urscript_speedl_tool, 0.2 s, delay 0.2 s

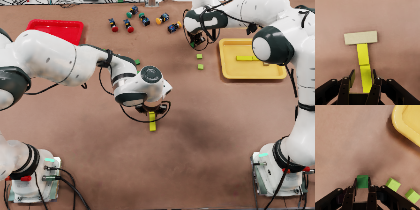R 192 990 822, 1 100 -1, 56 -2 -83, 27. L -39 970 390, -1 100 1, 100 1 -6, 44. Camera 1016, -1 91 41, 100 1 0

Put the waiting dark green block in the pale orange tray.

speedl(in_tool([0.086, 0.097, -0.018, 0.02, 0.00, 0.41]), a=5) # right
rq_move(254) # right
speedl(in_tool([0.084, -0.054, -0.007, -0.03, 0.01, 0.69]), a=5) # left
rq_move(127) # left
